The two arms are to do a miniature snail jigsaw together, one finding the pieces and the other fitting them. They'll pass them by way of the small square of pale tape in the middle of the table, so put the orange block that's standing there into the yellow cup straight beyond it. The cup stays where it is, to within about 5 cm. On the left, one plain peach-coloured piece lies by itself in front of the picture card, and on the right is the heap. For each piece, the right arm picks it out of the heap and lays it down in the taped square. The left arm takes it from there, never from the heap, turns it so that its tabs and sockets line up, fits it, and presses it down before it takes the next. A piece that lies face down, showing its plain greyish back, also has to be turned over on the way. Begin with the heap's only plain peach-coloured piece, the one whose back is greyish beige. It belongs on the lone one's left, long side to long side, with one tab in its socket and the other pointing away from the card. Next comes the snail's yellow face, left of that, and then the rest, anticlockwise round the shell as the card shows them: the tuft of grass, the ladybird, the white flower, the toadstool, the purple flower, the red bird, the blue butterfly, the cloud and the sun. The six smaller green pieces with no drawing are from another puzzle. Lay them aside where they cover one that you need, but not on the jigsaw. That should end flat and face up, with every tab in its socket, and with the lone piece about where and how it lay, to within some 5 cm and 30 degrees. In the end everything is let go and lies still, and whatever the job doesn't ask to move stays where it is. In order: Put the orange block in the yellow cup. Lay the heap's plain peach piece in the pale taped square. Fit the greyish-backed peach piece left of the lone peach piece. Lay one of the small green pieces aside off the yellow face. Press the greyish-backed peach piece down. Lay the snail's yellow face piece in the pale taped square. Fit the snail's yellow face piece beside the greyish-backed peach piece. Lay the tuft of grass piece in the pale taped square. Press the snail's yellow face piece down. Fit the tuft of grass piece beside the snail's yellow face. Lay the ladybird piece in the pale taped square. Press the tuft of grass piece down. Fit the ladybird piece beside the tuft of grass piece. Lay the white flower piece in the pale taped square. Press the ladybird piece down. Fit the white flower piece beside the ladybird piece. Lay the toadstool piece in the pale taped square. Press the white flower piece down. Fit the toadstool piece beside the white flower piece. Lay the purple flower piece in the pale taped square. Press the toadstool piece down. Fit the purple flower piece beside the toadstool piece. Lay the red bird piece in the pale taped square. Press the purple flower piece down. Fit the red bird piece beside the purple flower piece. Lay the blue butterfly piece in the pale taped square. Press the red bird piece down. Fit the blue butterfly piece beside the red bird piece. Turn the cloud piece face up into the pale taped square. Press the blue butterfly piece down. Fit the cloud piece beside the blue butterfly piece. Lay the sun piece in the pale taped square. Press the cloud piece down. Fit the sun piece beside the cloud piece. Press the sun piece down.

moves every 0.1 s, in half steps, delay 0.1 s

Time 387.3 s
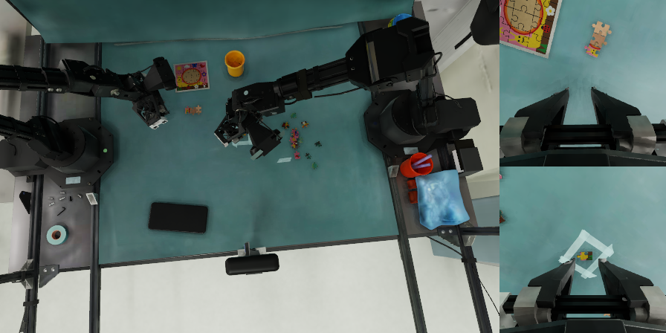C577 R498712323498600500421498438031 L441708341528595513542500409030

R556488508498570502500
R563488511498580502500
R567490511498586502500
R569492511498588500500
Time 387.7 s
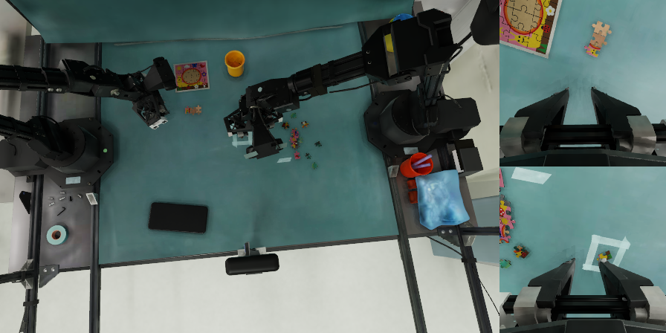C577 R509710324498600500401498486031 L441708341528595513542500409030

R569492511498588500500
R569494509498588500500
R571494509498588502500
R569494509498588502500
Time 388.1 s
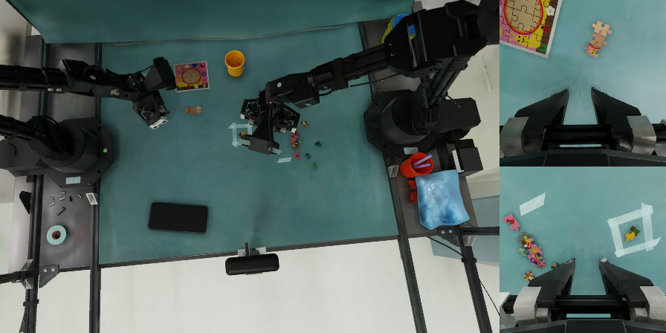C577 R519710326499600500406499535031 L441708341528595513542500409030

R571496511498588500500 L520488496502516504500
R569496509498588500500 L541476487503530510500
R569498511498588500500 L572474477505552514500
R569500509498588500500 L589480469505566518500
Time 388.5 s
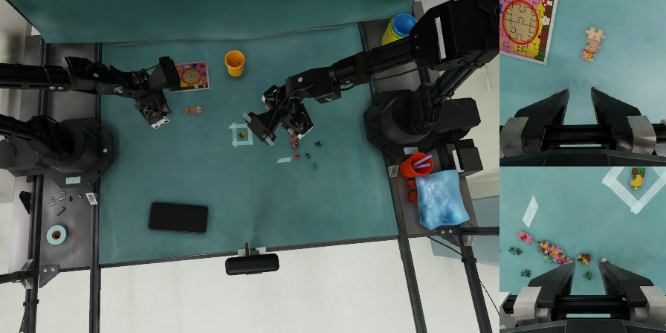C577 R530709328499600500440499580031 L445705340526596511532502405030

R569502509498588500500 L603488466506574521500
R569502509500588500500 L613490462506578521500
R569502509500586498500 L619494459504578520500
R569502509500586498500 L621496459504578520500
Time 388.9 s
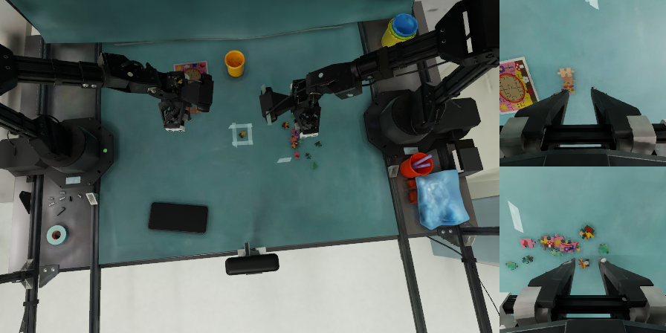C577 R541708330499600500493500600031 L463703334518598505487507401030

R562502509500574500500 L619500459503574518500
R556504508500562498500 L619500461503574518500
R542506505500548498500 L609504464501566516500
R538508505500538498500 L601506466501558514500
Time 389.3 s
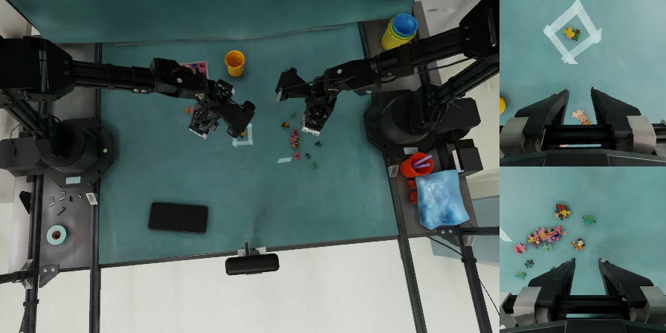C577 R550707331499600500537501593031 L484704328507600501443505418030

R526506502500522498500 L578512472499542510500
R516506501500510498500 L562514477499532508500
R510506501 L539526485500518504500
R510508499 L523534490500510500500
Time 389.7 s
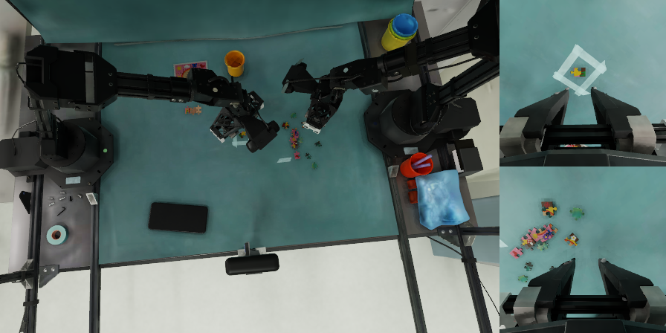C577 R552707332499600500549501587031 L496708324499600500425499434030

R510508499 L515520493500504496500
R510508499 L510504495
R508506501 L507494492
R506504500 L507492492
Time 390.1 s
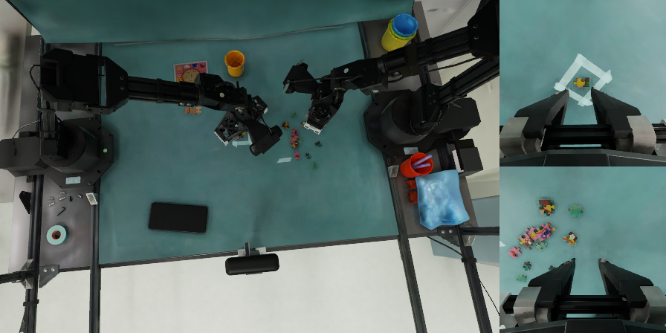C577 R553708332499600500549500587031 L498712323499600500423499436030

L507492492
L505492492
L505492492
L506492496
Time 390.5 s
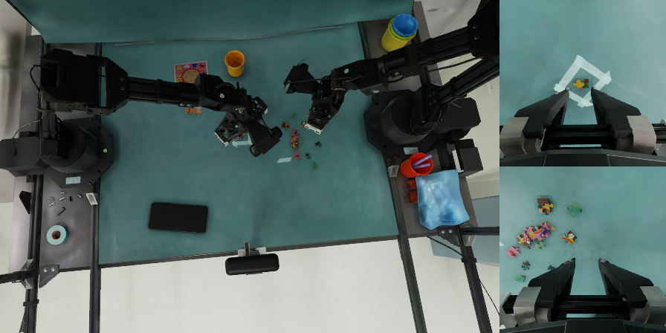C577 R554708332500600500550500587031 L498712323499600500423499436030

L504492500
L502492500
L504492500
L502494500
L502496500
L502496500
L502496500
L500496500
L500496500
L502496502
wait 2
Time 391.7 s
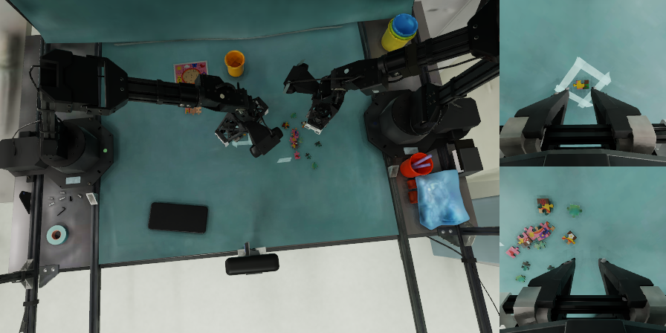C577 R554708332500600500550500587031 L498711322500600500423500437030

hold
L504504498500498498500
L508510499500494496500
L504514496
L500514496
L494516496
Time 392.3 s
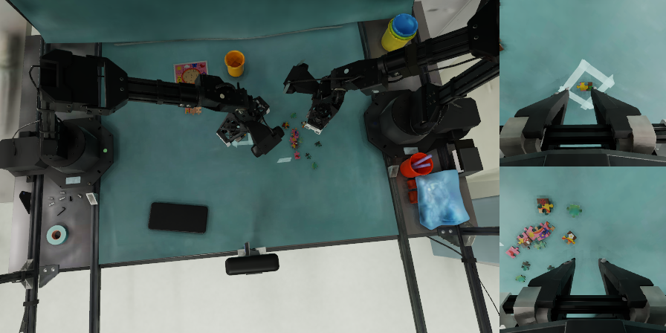C577 R554708332500600500550500587031 L500711322503600501424502435030

L490522497500498506500
L488522495500500506500
L486524495499500508500
L486528495499500508500
L486530495499500508500
L484532497499498508500
L486530495497500508500
L484530495499500510500
L486528497499500508500
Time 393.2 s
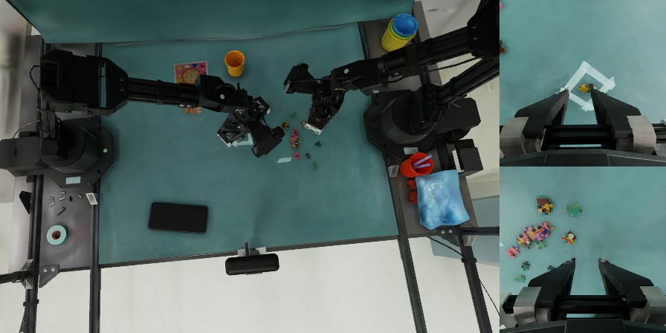C577 R554708332500600500550500587031 L500712322503600500424503435030

L486528497499500508500
L488528497499500508500
L488522499500500506500
L492512497
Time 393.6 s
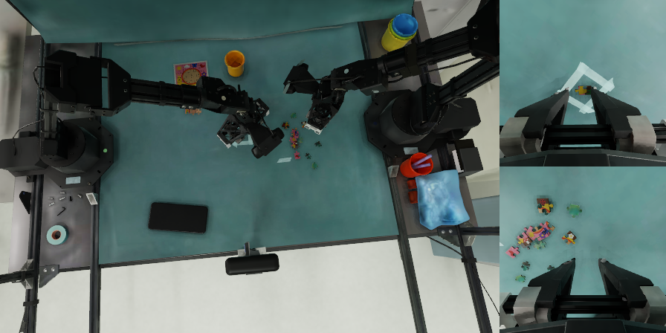C577 R554708332500600500550500587031 L500714322501600500424501435030

L494506500
L496504498
L498502498
hold
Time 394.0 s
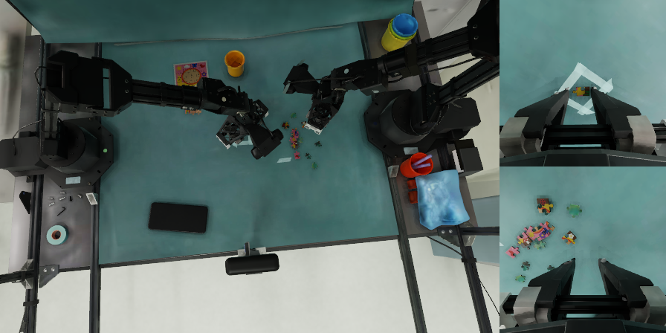C577 R554708332500600500550500587031 L499715322500600500424500435030

hold
hold
L498502500500500500488
L500500500500498500488
L498500502500498500493
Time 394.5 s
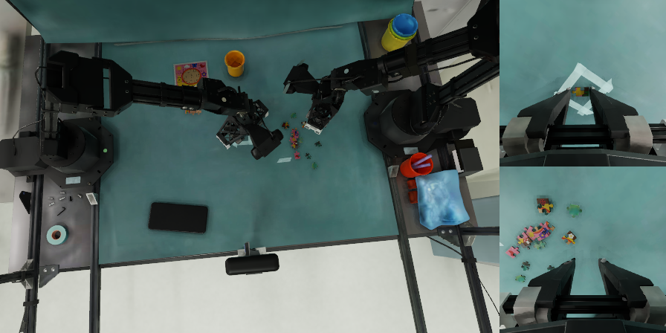C577 R554708332500600500550500587031 L499715322500600500424500435024

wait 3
L500492502500500498506
L504486500
L506476500500500496500
L510468501501500492500
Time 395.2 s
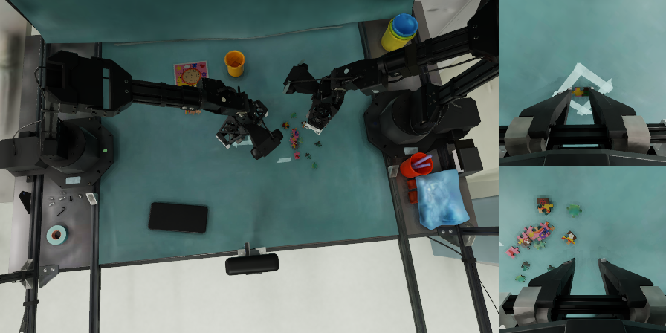C577 R554708332500600500550500587031 L499715322500600500424500435023

L504464504501496492500
L497460508501494492500
L477462516500480494500
L456472523500468496500
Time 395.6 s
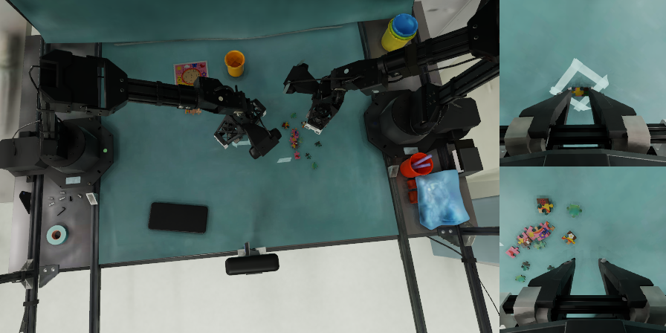C577 R554708332500600500550500587031 L497713322500600500426500433023

L445474532500458494500
L439476539500456494500
L437480537500454494500
L437482537500454496500
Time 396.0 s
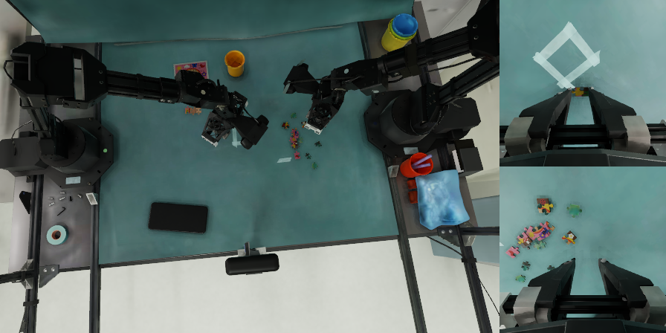C577 R554708332500600500550500587031 L484712326499600500447500415023

L437484533500454496500
L437486535500454496500
L437486533500454496500
L439486533502456496500
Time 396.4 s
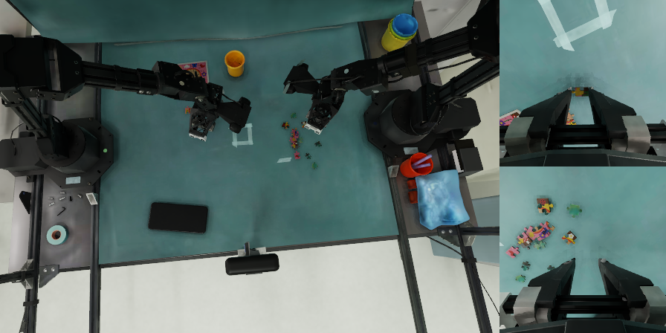C577 R554708332500600500550500587031 L473711330499600499470499405023

L439490531502454498500
L441492532502456496500
L448500530500464498500
L456504529502474496500
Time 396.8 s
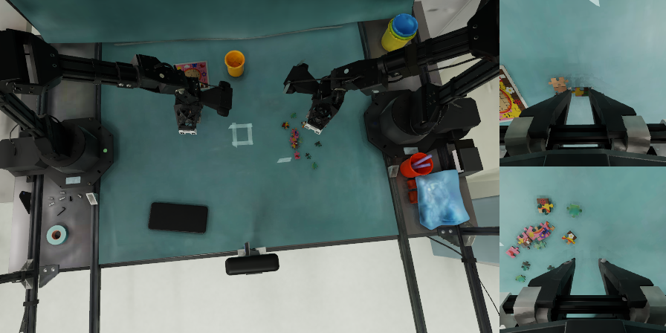C577 R554708332500600500550500587031 L462711334498600499497499400023

L472512520502484498500
L491514513502492496500
L501508508
L501504508
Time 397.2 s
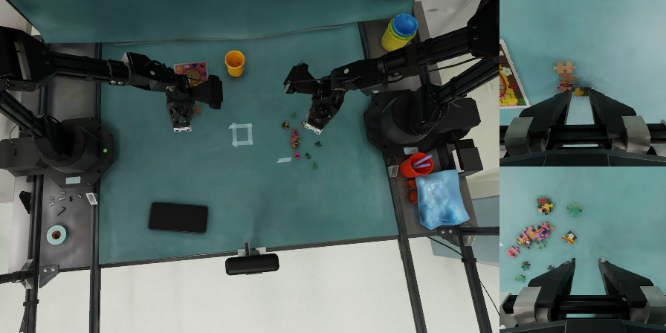C577 R554708332500600500550500587031 L457713337500600500506500400023

L501502508
L499502508
L499502508
L501502508
L502502506
L502502504
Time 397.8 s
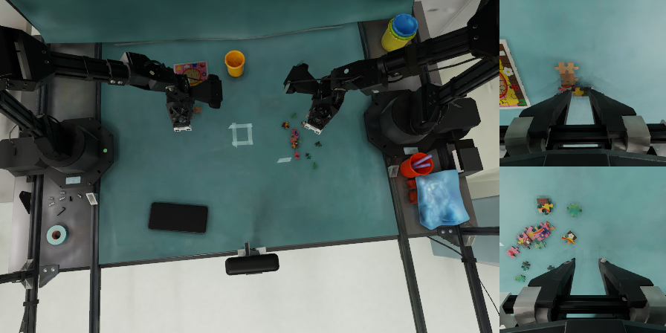C577 R554708332500600500550500587031 L457713337500600500506500400023

hold
hold
hold
hold
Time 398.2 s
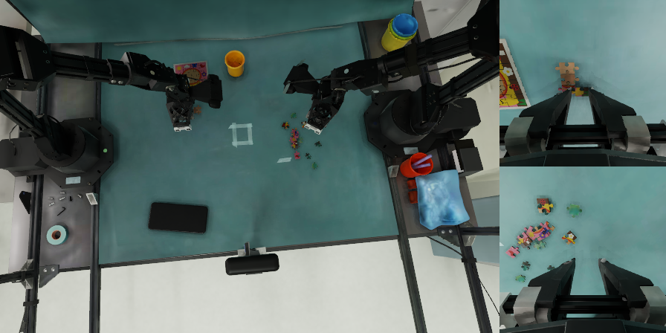C577 R554708332500600500550500587031 L457714337500600500507500400023

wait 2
R480502498
R462502497 L502500500
R428500495
R404500491
R401500486
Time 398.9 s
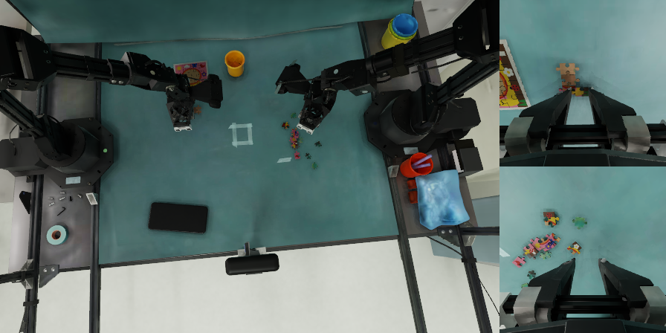C577 R547709332501600500551500586031 L457714338500600500507500400023

R409500485
R429500489
R445502490
R463504491
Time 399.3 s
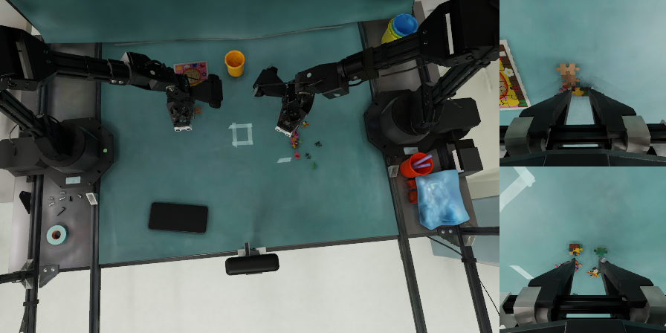C577 R534711331501600500550499586031 L457714338500600500507500400023

R475504492
R483502493
R484496495
R486494493
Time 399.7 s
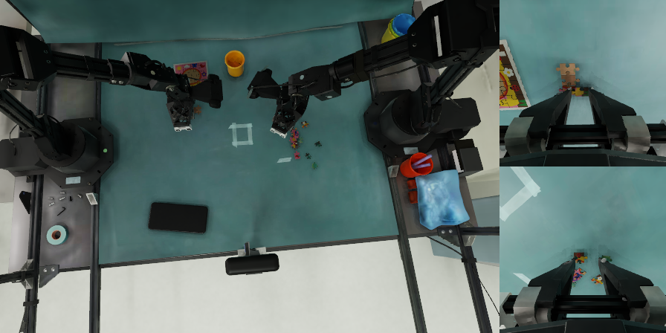C577 R532712330502600500550499586031 L457714338500600500507500400023

R486494493
R486492493
R488494493
R490494495
R494496498
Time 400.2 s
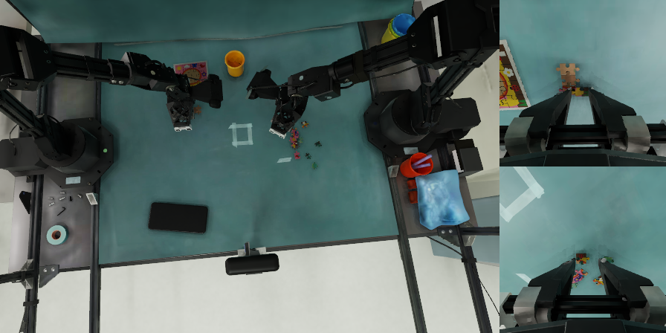C577 R531712330501600500550500587031 L457714338500600500507500400023

R496496500
R496498498
R498496500
hold
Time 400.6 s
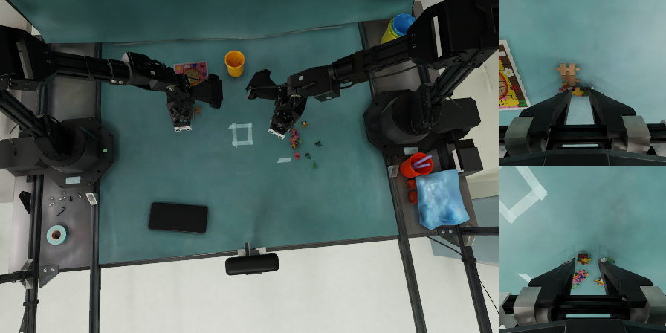C577 R530712330500600500550500587031 L457714338500600500507500400023

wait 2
R500506496
R502516494500498502500 L498500500
R502520494
R508524497
R514520499
R516518499498500494500
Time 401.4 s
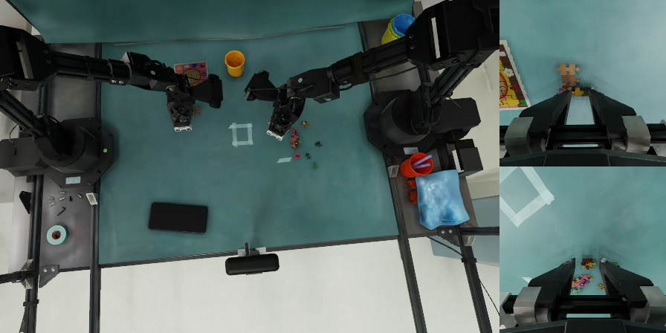C577 R529713329497600500549501587031 L457714338500600500507500400023

R516514499
R516514501
R516514501
R514512501
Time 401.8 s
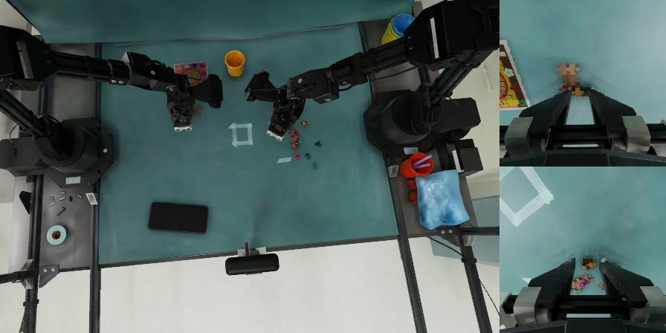C577 R529714329498600500550501587031 L457714338500600500507500400023

R512510501
R508506501
R504502500
hold
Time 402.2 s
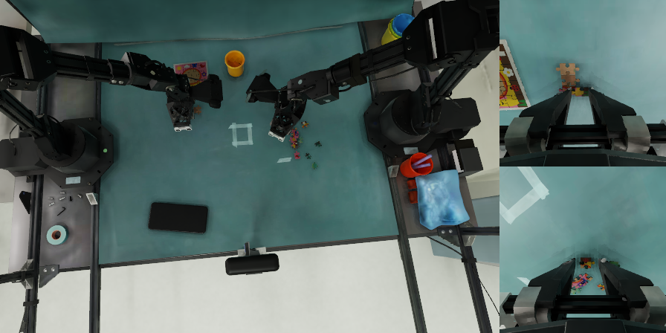C577 R530715329499600499549501587031 L457714338500600500507500400023

hold
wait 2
R500500500500500500485
R500500502500500500485
R500500500500498500492
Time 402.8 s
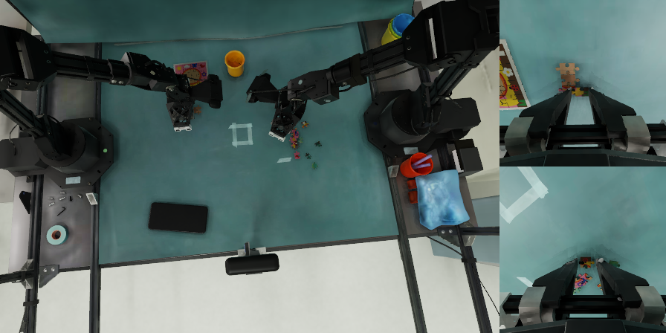C577 R531715329500600499549501587022 L457714338500600500507500400023

hold
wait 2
R500492500500500500507
R498486502
R500476500
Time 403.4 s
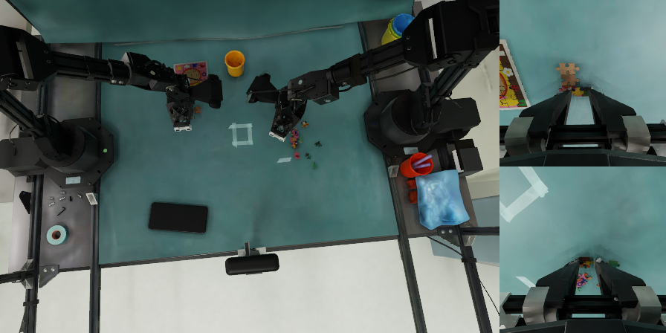C577 R531715329500600499549500587019 L457714338500600500507500400023

R494464502
R490458501
R486458501502500506500
R484466501502500506500
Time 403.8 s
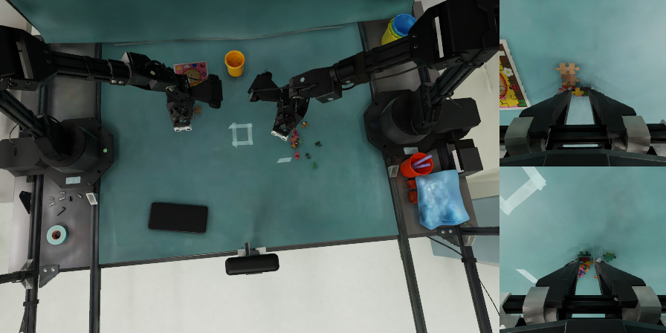C577 R533712329502600499549499587019 L457714338500600500507500400023

R486478501502500506500
R484482501500500506500
R484484501500502506500
R484484501500502506500
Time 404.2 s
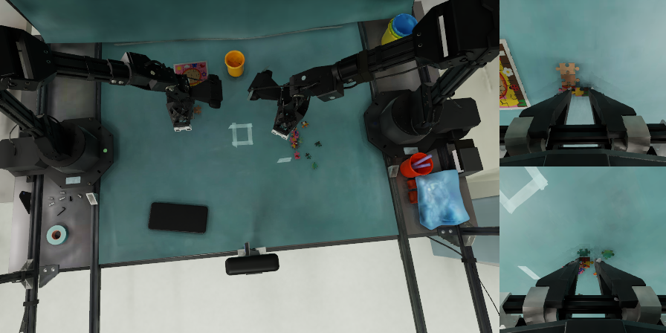C577 R533710329502600500549499587019 L457714338500600500507500400023

R486486501502500506500
R488488501
R492492499
R496496500
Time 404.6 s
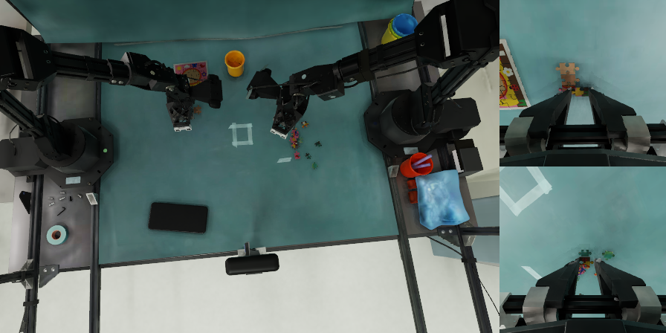C577 R531708329500600500548500588019 L457714338500600500507500400023

hold
hold
hold
hold
L500500500
L500502498
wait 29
L500500498
hold
hold
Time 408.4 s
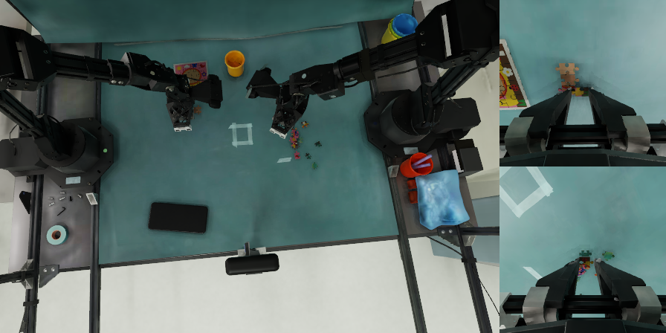C577 R531708329500600500549500587019 L457714337500600500507500400023

hold
hold
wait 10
L500500502500500500514
L498502500500502500505
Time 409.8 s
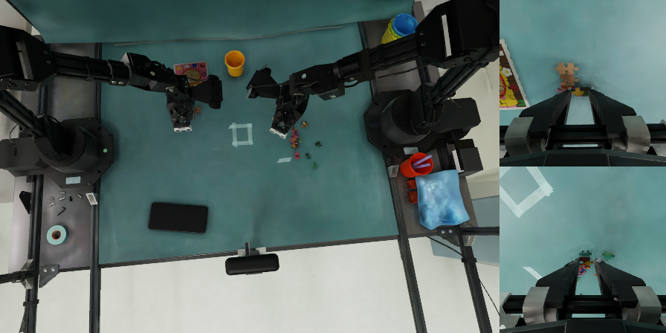C577 R531708329500600500549500587019 L457714337500600500507500400025

hold
hold
hold
hold
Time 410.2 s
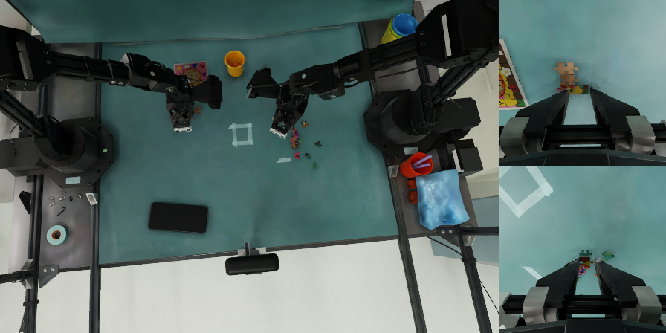C577 R531708329500600500549500587019 L457714337500600500507500400029

hold
hold
hold
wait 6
L502498500500500500478
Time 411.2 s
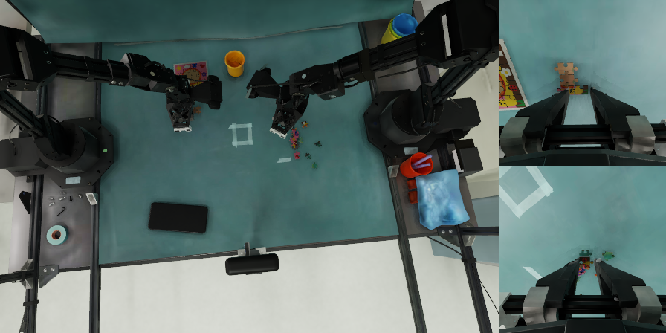C577 R531708329500600500549500587019 L457714337500600500506500400029

L502498500500500500478
L502498500500500500489
hold
hold
